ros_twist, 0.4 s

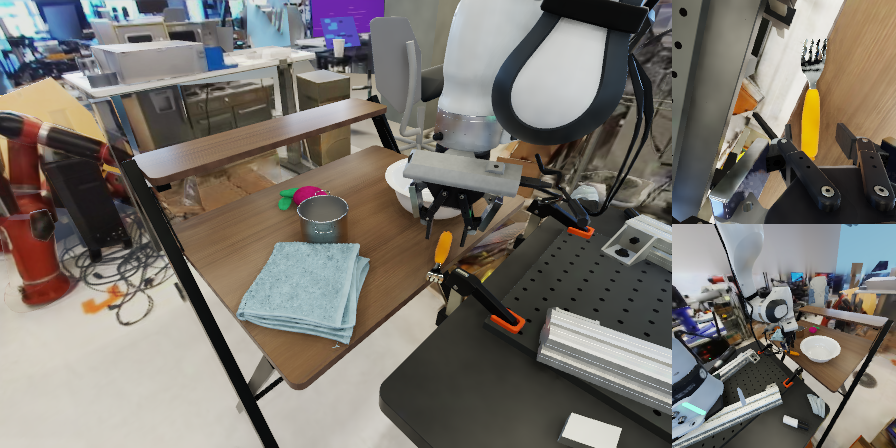R 423 46 39, 0 0 -100, 91 41 0, 53. Camera 198 469 383, 63 -52 -57, -65 -76 -3

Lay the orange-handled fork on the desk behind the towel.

twist: {linear: {x: -0.002, y: -0.001, z: -0.021}, angular: {x: 0.00, y: 0.00, z: -0.01}}
gripper: {position: 0.036}
